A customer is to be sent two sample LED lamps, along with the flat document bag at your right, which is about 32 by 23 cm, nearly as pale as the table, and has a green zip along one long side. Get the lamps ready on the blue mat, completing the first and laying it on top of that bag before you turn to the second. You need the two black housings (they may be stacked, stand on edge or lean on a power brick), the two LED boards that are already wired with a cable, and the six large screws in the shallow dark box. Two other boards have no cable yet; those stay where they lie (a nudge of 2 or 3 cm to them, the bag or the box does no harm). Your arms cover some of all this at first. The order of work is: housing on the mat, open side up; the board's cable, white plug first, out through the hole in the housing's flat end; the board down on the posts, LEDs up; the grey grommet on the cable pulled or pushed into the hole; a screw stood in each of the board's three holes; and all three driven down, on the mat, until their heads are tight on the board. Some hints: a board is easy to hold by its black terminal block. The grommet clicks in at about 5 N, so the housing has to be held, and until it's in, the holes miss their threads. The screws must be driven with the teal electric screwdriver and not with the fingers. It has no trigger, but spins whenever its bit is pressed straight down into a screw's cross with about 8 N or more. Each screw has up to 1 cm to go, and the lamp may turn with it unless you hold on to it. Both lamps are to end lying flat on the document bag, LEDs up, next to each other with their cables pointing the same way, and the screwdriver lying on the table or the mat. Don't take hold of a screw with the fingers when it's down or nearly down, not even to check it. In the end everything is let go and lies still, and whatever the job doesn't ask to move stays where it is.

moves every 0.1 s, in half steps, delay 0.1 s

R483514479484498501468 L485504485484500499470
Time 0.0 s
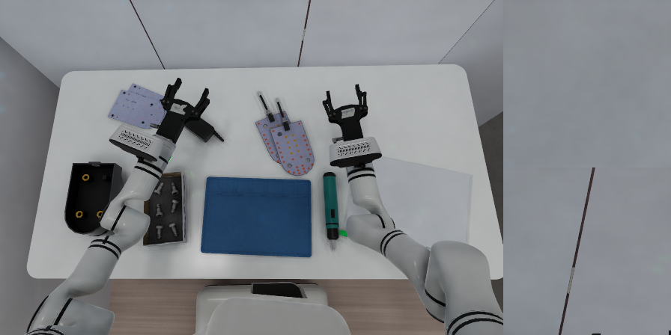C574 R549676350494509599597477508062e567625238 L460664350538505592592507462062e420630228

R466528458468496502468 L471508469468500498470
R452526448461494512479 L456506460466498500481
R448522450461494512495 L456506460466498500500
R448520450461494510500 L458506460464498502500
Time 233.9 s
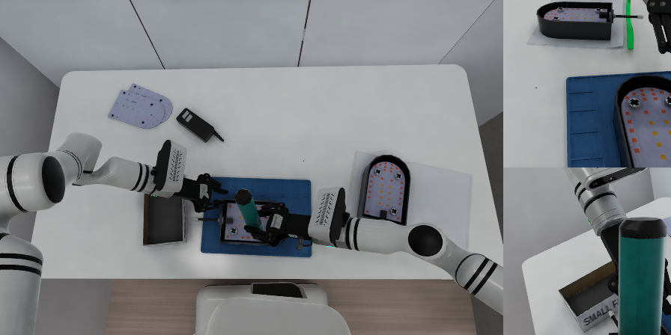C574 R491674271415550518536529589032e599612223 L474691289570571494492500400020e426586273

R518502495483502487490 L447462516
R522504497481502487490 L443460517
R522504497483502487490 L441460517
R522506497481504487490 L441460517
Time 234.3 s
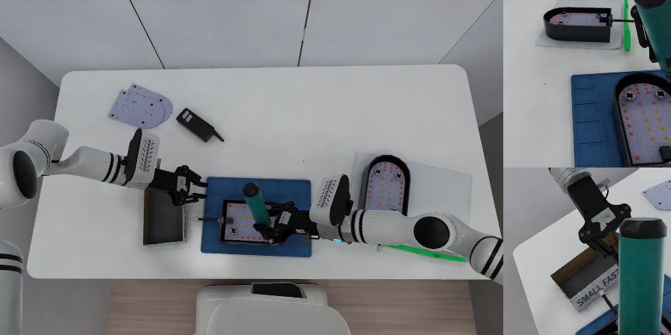C574 R497676272421560513543538582032e602602232 L463683292570571494492500400020e421581272

R522506497481504487490e500464534 L441460517
R522506499481504487490e499470530 L441462515
R528508497479506483490 L465478510
R536512500475510481490 L488494503
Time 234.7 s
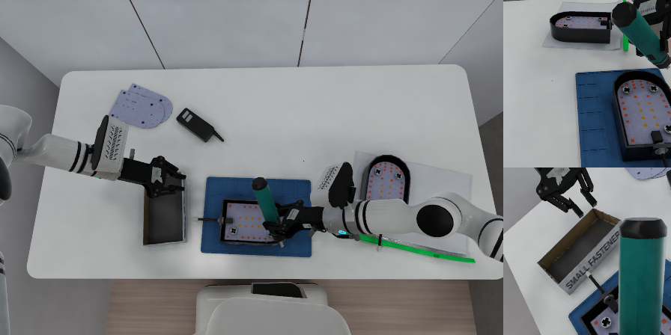C574 R503678272428569508551546573032e602595239 L453675295570571494492500400020e415579271

R538514500475510479490
R538516500473512477490
R538516502475512477490
R540516502477512475490
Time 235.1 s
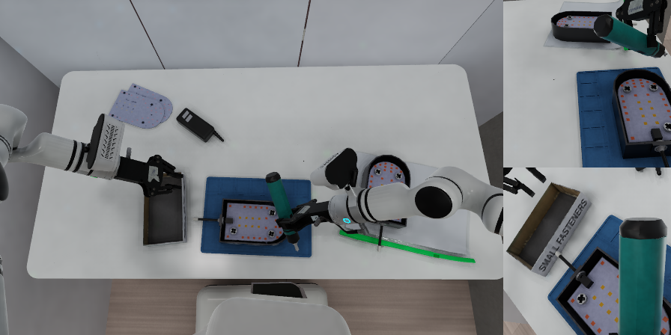C574 R511681273440580500566549557032e599586248 L452675295570571494492500400020e415579271

R542516502477514475490
R540516502477516475490e477488525
R542518500479516473490e477496523
R536516500479516475490
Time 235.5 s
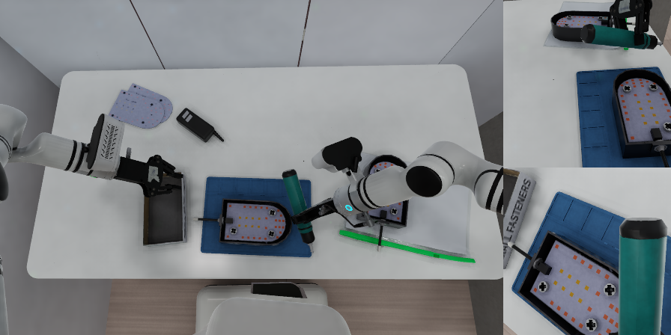C574 R520685274455589493581544540032e594581254 L452675295570571494492500400020e415579271

R536518502481516475490
R540520502481518473490
R540522500483518473490
R538522502483518471490e465520518
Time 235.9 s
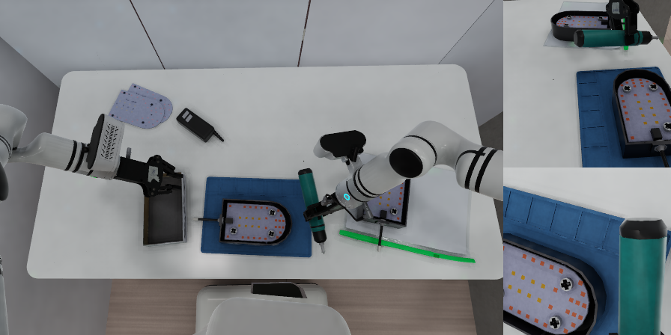C574 R529689275471595486592532522032e587580259 L452675295570571494492500400020e415579271

R540526500483518471490e463530516
R532524500485520473490
R532528500489516475490
R526528499493512480490
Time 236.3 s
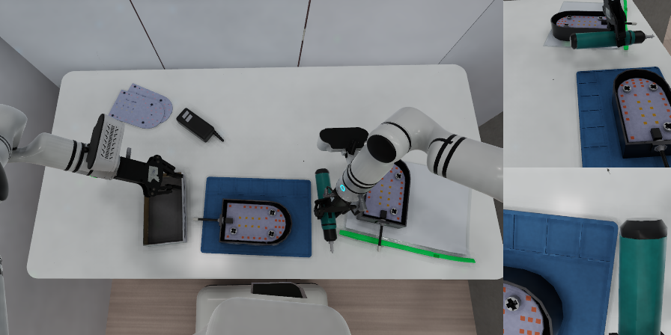C574 R537694276488597479599514506032e580584263 L452675295570571494492500400020e415579271

R522526497493510484490e474534503
R514518497495506488490e482534499
R502516492494506496490
R496514494
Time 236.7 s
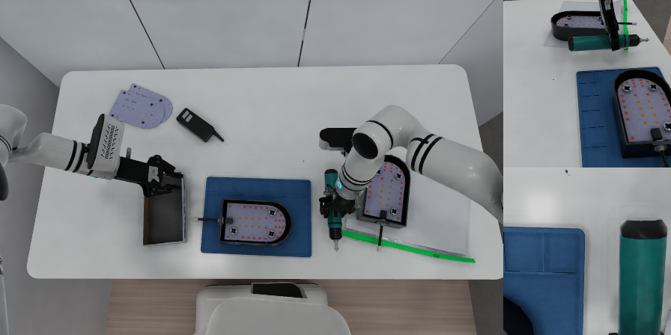C574 R541699277496597477600503499032e575589264 L452675295570571494492500400020e415579271

R500514494
R498514492
R500516494
R500516494
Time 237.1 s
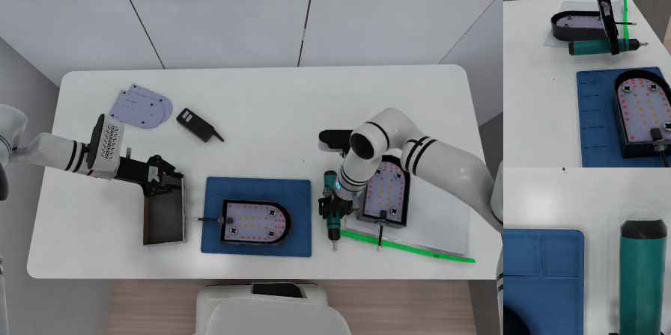C574 R541702277496597476600503498032e574592263 L452675295570571494492500400020e415579271

R500510494
R498504494e498514496
R498500496e500512496
R494498492
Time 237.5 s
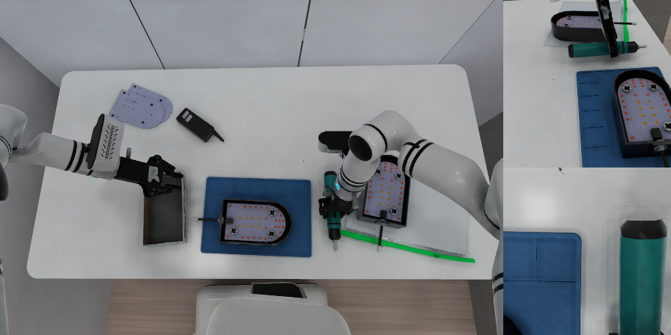C574 R542704277497597476600503498032e573594263 L452675295570571494492500400020e415579271

R496498494
R498500494
R498500496
hold
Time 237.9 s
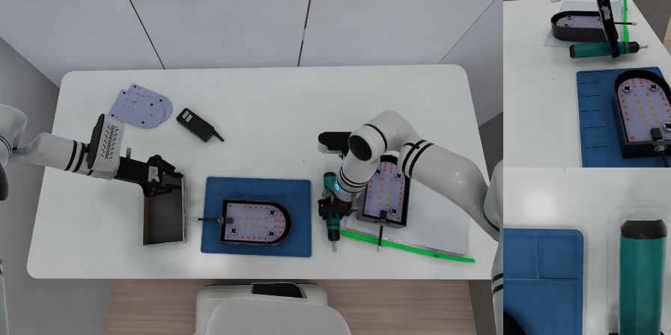C574 R541704276496597475600503498032e573594263 L452675295570571494492500400020e415579271

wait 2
R500504498
R500510496
R502512496
R502510498
R502510500
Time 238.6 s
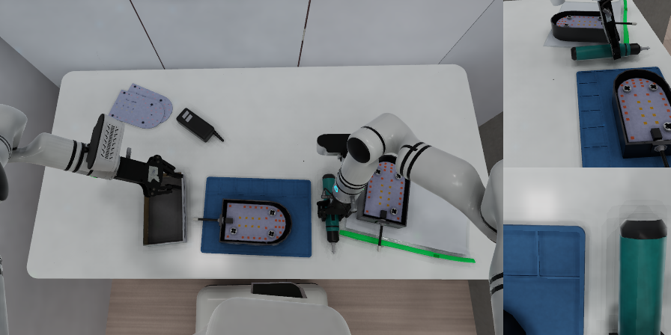C574 R541705276496597475600503498032e573595262 L452675295570571494492500400020e415579271

R502508500
R504508500
R502508500
R502508500
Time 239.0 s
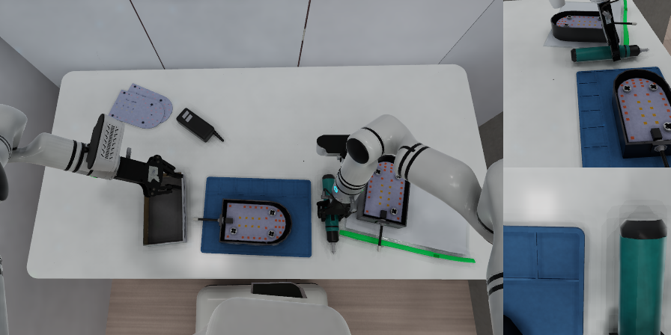C574 R541706276496597475600503498032e572596262 L452675295570571494492500400020e415579271

R502508500
R502506500
R502504498
R500500500
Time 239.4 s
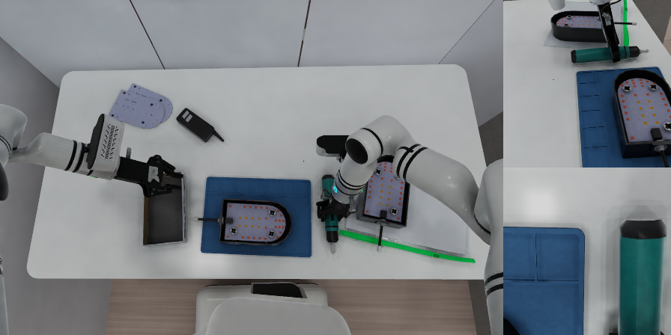C574 R541707276496597475600503498032e572597262 L452675295570571494492500400020e415579271

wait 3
R500500500500500500514
R500500500500500500513
R500500500500500500511
hold
hold
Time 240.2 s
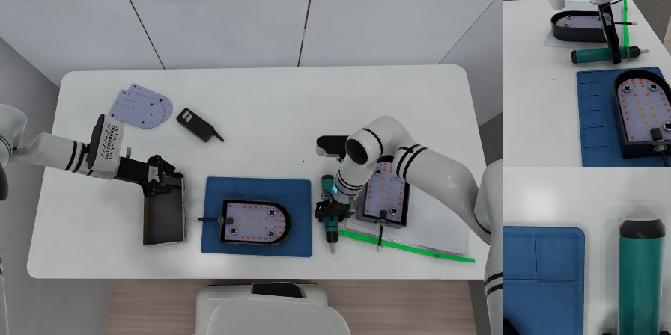C574 R541707276496597475600503498043e572596262 L452675295570571494492500400020e415579271

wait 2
R500474506
R497446512500496500500
R482442507504482504500
R462452496508468508500
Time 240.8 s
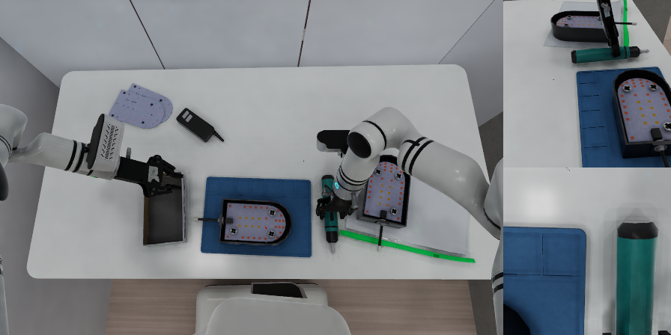C574 R540701277497597475600504501043e573593263 L452675295570571494492500400020e415579271

R455466486508462508500
R453474486508464508500
R455482484508464506500
R457484486508462506500
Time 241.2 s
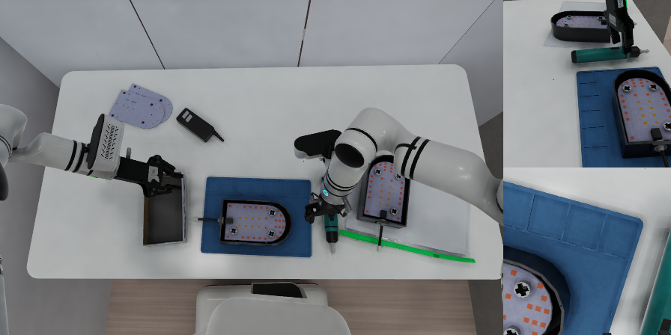C574 R532694275497598480596508526043e573588265 L452675295570571494492500400020e415579271

R455486484506462506500e484502505
R453488484508462506500e480506505
R451488482506462506500
R453490482506462504500
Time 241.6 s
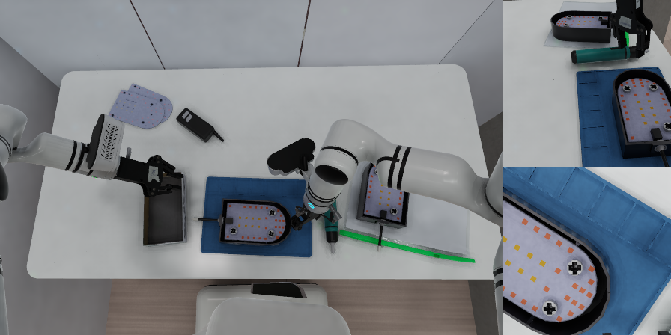C574 R523691272498599484585510551043e569587266 L452675295570571494492500400020e415579271

R455490486508464504500
R455492482506462504500
R455492484506462504500
R455494484508464502500
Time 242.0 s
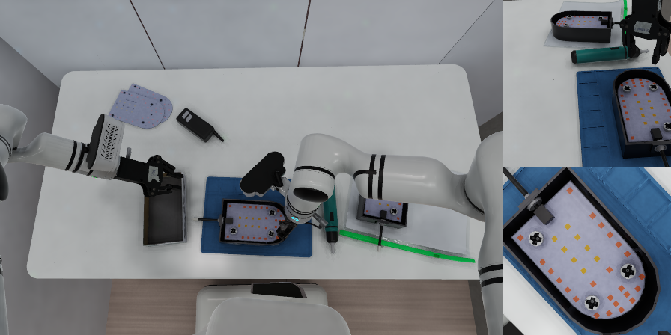C574 R513689269498599488568510573043e563586268 L452675295570571494492500400020e415579271

R455494484508464502500
R453496482506462502500
R455498486506462502500
R455498486506462500500
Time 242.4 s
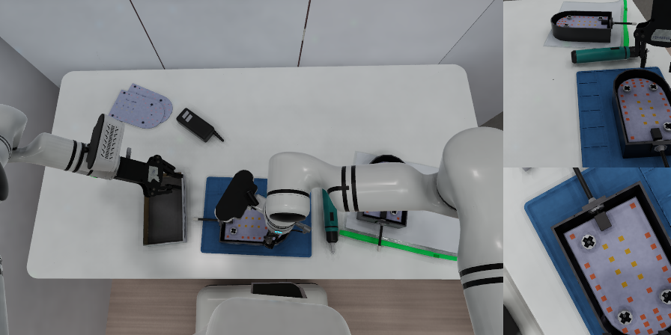C574 R504688265499600493546507588043e555586269 L452675295570571494492500400020e415579271

R459502488506466500500
R467504488506472500500e464512494
R474504491506478500500
R484500493502488500500
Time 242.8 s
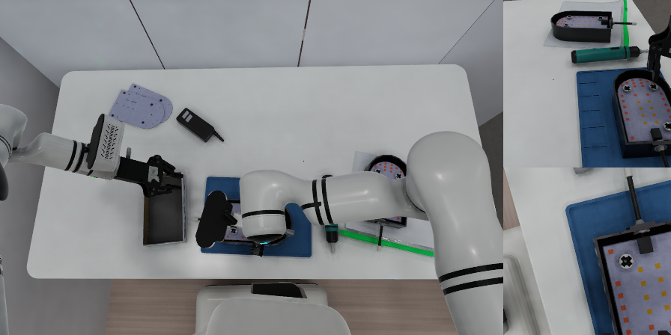C574 R496689263499600497525503597043e547586269 L452675295570571494492500400020e415579271

R486502495502490500500
R486504497502488498500
R486506495502488498500
R488506497502490500500
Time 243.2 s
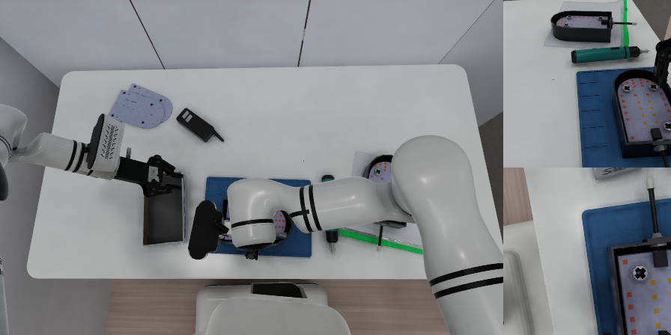C574 R493689262500600499516501599043e543587268 L452675295570571494492500400020e415579271

R488506497502488500500
R486504497502488500500
R490504500502492500500
R496502502
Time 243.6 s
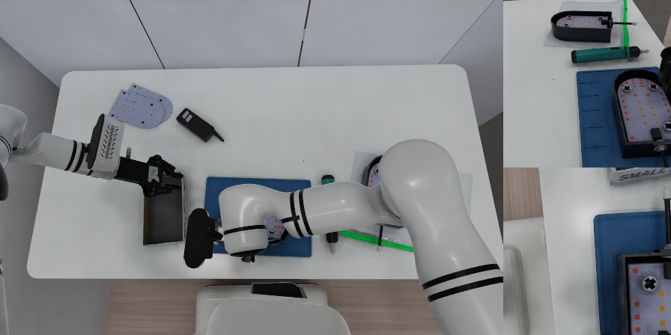C574 R491690261500600500509500600043e540588268 L452675295570571494492500400020e415579271

hold
hold
hold
R500516500500500500473
R498528498500500500473
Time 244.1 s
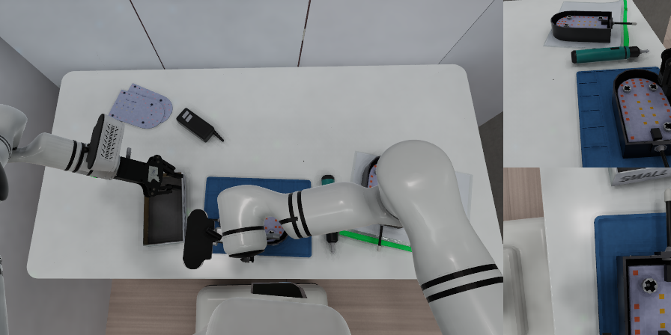C574 R490691261500600500508500600039e540588267 L452675295570571494492500400020e415579271

R500522496498502500483
R500520496
R502522498
R502518496
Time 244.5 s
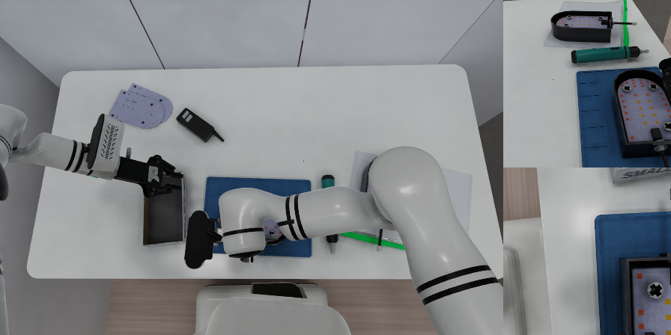C574 R490695261500600500508500600017e539591266 L452675295570571494492500400020e415579271

R500514498
R500514498
R502514498
R502514500
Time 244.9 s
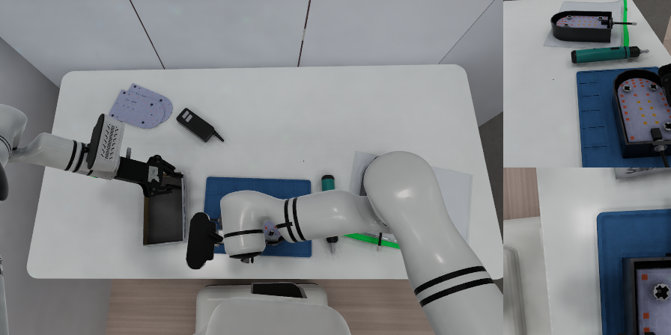C574 R490698261500600500508500600017e539592266 L452675295570571494492500400020e415579271

R500516500
R500514498
R502508498
hold
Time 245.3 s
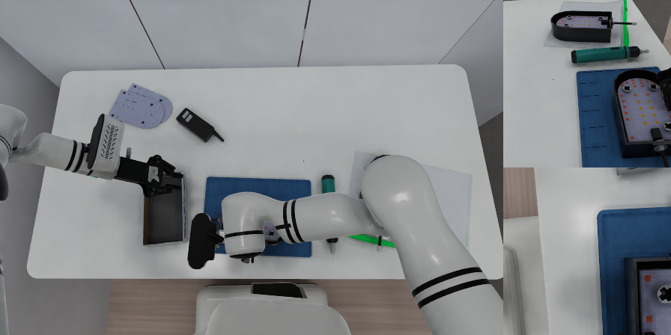C574 R490700261500600500508500600017e538594265 L452675295570571494492500400020e415579271

hold
hold
R500500500500500500483
R500500500500500500483
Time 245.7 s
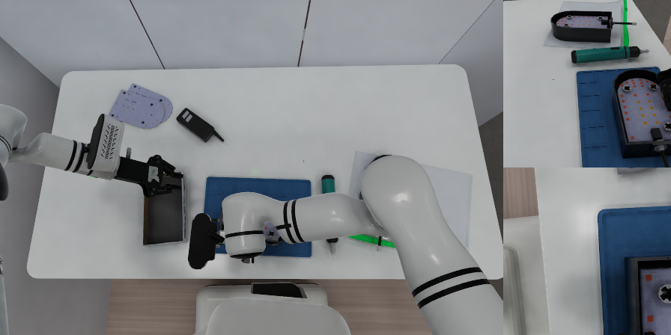C574 R490701261500600500508500600013e538594265 L452675295570571494492500400020e415579271

R500500500500500500493
hold
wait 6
R506470500500498500498
R512442503
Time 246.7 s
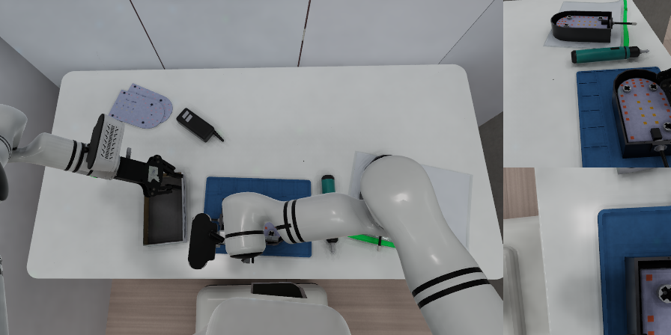C574 R491700260500600499508501600003e539593265 L452675295570571494492500400020e415579271

R534446508500488500498
R556466511500480500498
R572474509500480498498
R544484504500488500498
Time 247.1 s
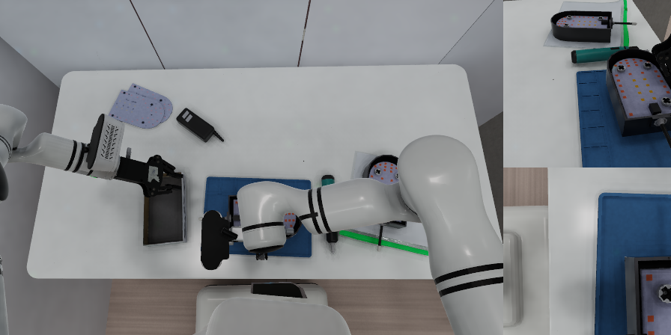C574 R499691262500600500498500600003e547587268 L452675295570571494492500400020e415579271

R544488504500488500498e550500500
R558486507500480500498e566500497
R572484509500480500498
R544490504500488502498
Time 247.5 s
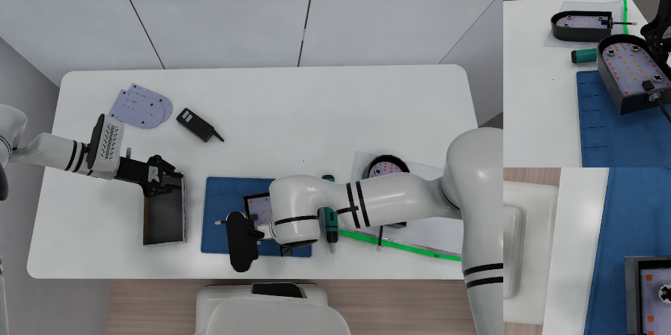C574 R510688264500600500486500599003e559585269 L452675295570571494492500400020e415579271

R546492506500488500498
R558490507500480500498
R576488510500480500498
R548492504498488500498e553496482
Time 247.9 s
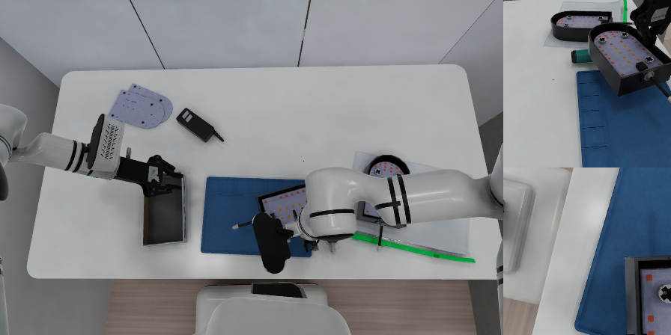C574 R522686266500600500473500596003e570582267 L452675295570571494492500400020e415579271

R548492506500488500498e549500480
R556490509500482502498
R574490511500482500498
R546494506500490500498
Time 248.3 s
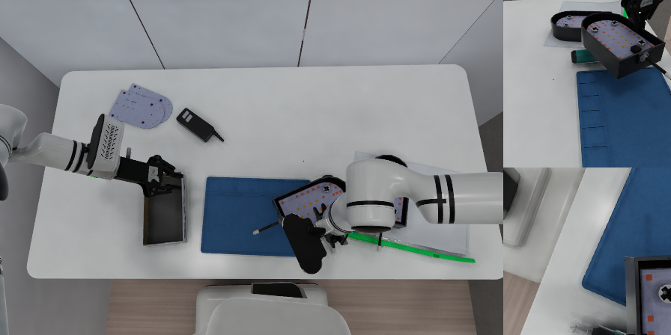C574 R533685267500600500461500592003e581580263 L452675295570571494492500400020e415579271

R546494506500488500498
R556492507500480502498
R576492510500482500498e556482459
R548494506500490500498e537494470
